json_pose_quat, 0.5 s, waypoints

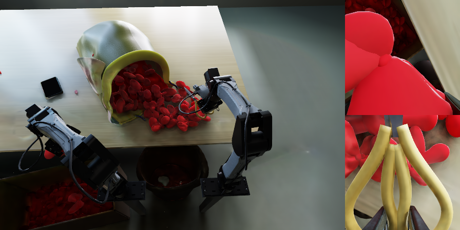R 333 -168 140, 19 11 -98, 52 -85 0, 22. L 164 442 159, 9 18 -98, 89 -46 0, 75. Camera -189 17 898, 55 -3 -83, -4 -100 0
{"right": {"position": [0.333, -0.168, 0.140], "rotation": [0.030, -0.957, -0.268, -0.106], "gripper": 0.022}, "left": {"position": [0.164, 0.442, 0.159], "rotation": [0.053, -0.850, -0.518, -0.084], "gripper": 0.075}}

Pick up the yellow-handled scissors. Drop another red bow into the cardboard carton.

{"right": {"position": [0.283, -0.065, 0.132], "rotation": [0.048, -0.903, -0.417, -0.090], "gripper": 0.016}, "left": {"position": [0.077, 0.503, 0.126], "rotation": [0.047, -0.833, -0.547, -0.071], "gripper": 0.072}}
